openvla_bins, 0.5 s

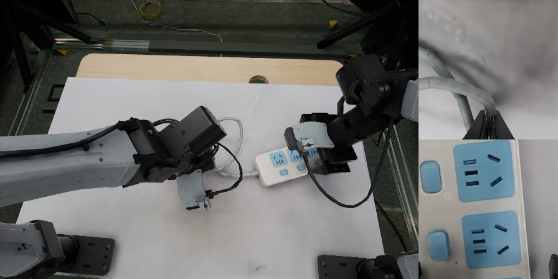R 223 31 548, -33 42 84, -19 -91 38, 88. L -21 47 557, 26 10 96, -94 26 23, 6. Camera 558, -3 -38 -93

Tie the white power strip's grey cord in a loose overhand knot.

87 104 119 154 67 107 153 128 128 128 128 128 128 0
